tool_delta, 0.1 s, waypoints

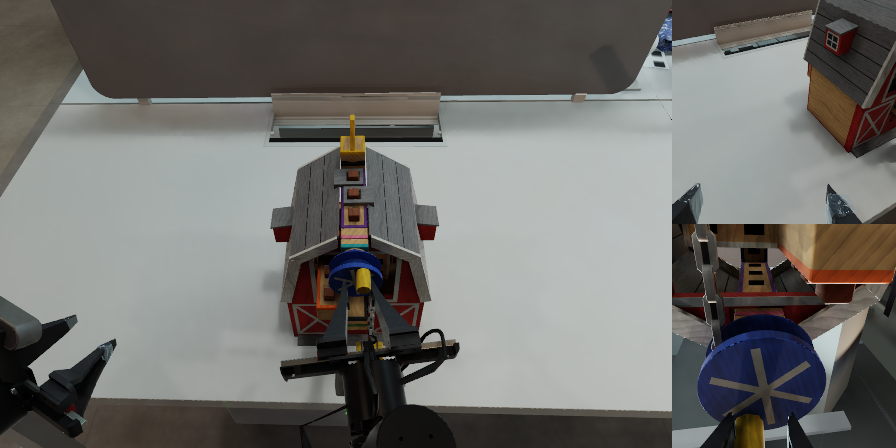R 9 449 284, -11 -10 99, -99 3 -10, 25. L -292 484 251, 47 30 83, 87 0 -49, 60. Camera 701, -3 77 64, 100 3 0

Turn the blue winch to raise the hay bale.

R494507500500499472499 L500500501501499500501
